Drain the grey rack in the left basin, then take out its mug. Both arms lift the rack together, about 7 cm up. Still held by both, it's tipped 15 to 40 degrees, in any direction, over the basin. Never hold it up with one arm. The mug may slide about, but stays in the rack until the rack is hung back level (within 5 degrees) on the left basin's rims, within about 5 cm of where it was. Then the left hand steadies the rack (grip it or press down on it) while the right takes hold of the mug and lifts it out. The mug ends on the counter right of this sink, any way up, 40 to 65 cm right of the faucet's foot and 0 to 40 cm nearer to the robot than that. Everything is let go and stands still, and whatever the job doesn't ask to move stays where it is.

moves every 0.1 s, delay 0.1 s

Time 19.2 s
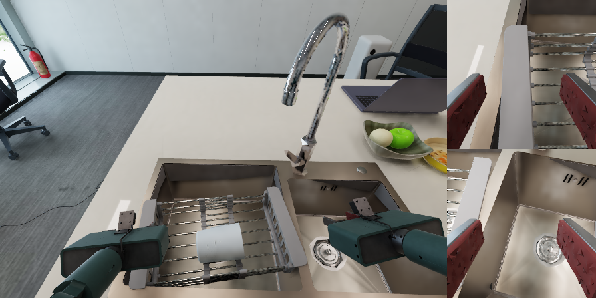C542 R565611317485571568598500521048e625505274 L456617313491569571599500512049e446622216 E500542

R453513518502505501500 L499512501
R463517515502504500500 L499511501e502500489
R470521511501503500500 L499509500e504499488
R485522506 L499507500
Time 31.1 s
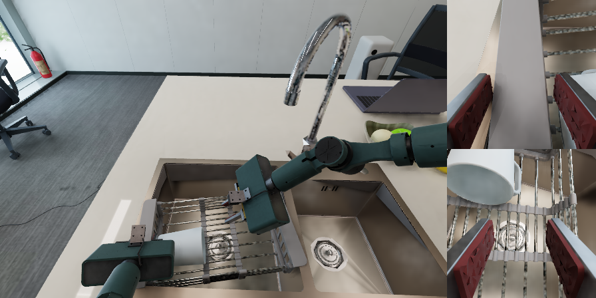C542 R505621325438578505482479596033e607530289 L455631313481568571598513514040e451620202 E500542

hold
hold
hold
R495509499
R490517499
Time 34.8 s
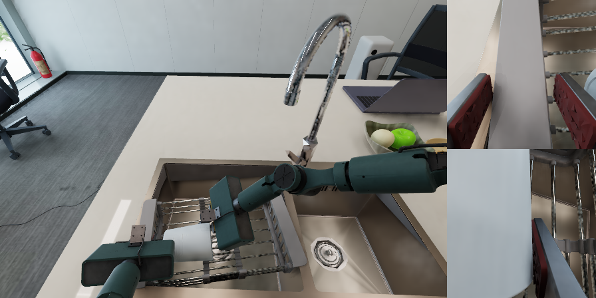C542 R491636323438578504482480596011e592542290 L455631313481568571598513514040e451620202 E500542

R534485504500502500490
R532475500501504500490
R528467495501505500490
R523466494500506500490
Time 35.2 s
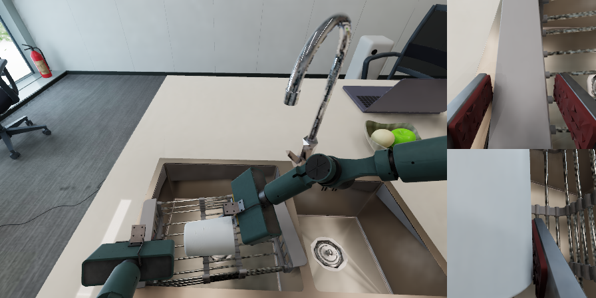C542 R504627323438578507485480597011e605533289 L455631313481568571598513514040e451620202 E500542

R520468494500506500490
R514476495501504500490
R510483497
R505492499
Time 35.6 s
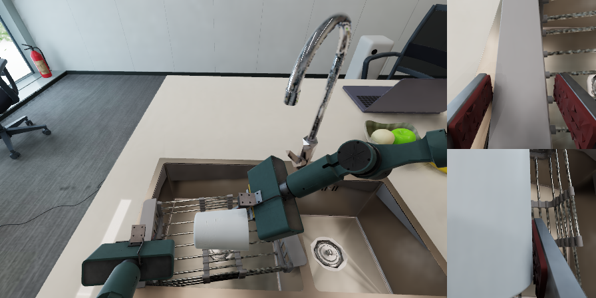C542 R511615320438578511491479597011e612520285 L455631313481568571598513514040e451620202 E500542

R501498501
hold
hold
R511499500500504500490
R523498498500506500490
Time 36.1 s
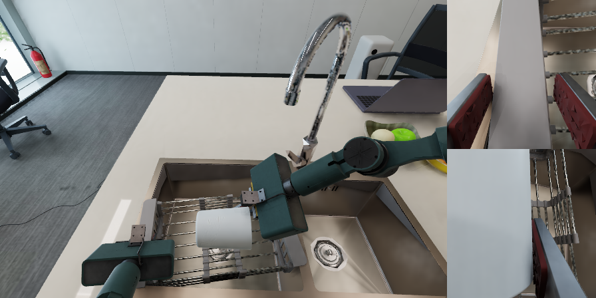C542 R513613320438578512493479598011e614517284 L455631313481568571598513514040e451620202 E500542

R538497498500508500490
R548496497500511500490
R556495497500512500490 L500501500500500501514
R561494496500513500490 L500501500500500501509
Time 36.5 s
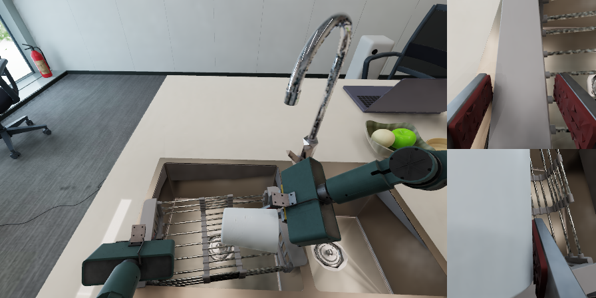C542 R530612318441578520506480598011e627512278 L455631313482568571598512514042e451620202 E500542

R563494496501514500490 L501501500500500500505
R562494496501514500490
R562494496500514500490 L500492500
R562494496500513501490 L500483500e512493503
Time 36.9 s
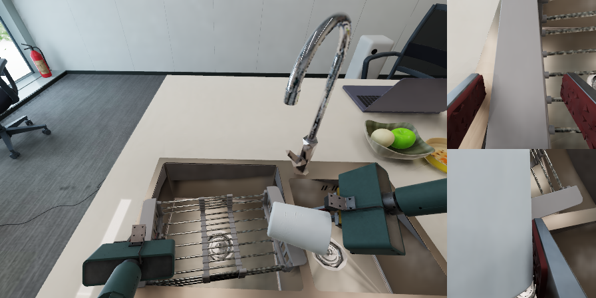C542 R557610316446578532526479594011e645506265 L455631313481569570598513514050e452620203 E500543

R562495496500513500490 L499477500e515491505
R562495495500513500490 L499475500
R561495495501512500490 L496473500
R562496496501512499490 L492470501
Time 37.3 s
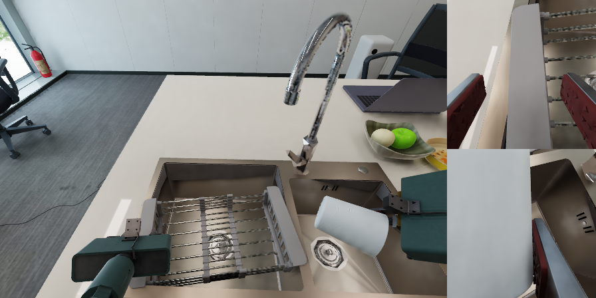C542 R585608315453578542544479587011e661504248 L454622312481569570598513514050e456617205 E500542

R562496495501512499490 L493476501
R562496495502511499490 L494482501
R562497496502511499490 L497490501
R562497496501511499490 L500497501
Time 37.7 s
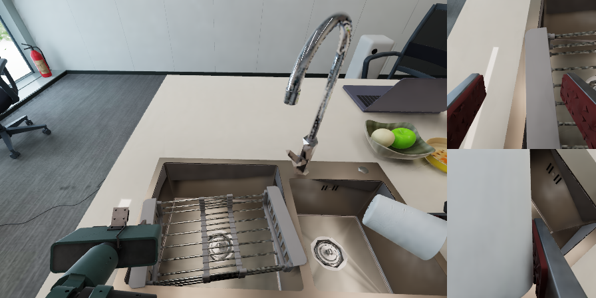C542 R612606312463578550558477578011e671505228 L451613312481569570598513514050e459615210 E500543

R561497495501510499490
R561498495502510499490
R562498496502509499490 Le495503504
R562498496502509498490 Le495503505
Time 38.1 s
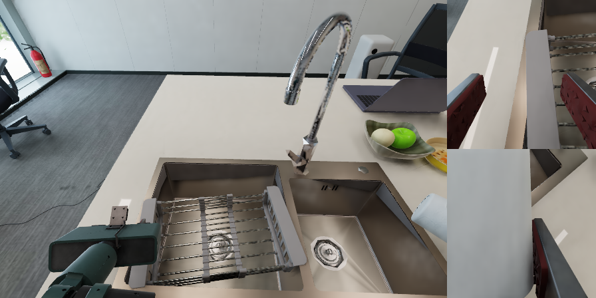C542 R639606310472578557569475568011e677510210 L451613312481569570598513514050e460615210 E500543

R561499496503509498490
R561499496503508498490
R561499496502508498490
R561499496502508498490
